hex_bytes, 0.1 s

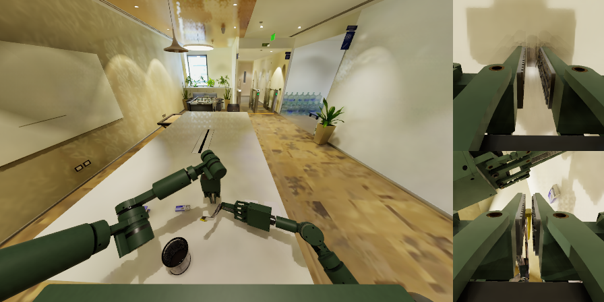R -10 549 384, -91 14 39, 3 96 -27, 6. L -75 626 475, 0 99 14, 100 0 0, 13. Base. Camera 646, 0 52 85, 100 0 0

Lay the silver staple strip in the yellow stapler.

800800800800800800FFF800800800800800800E7E800800800
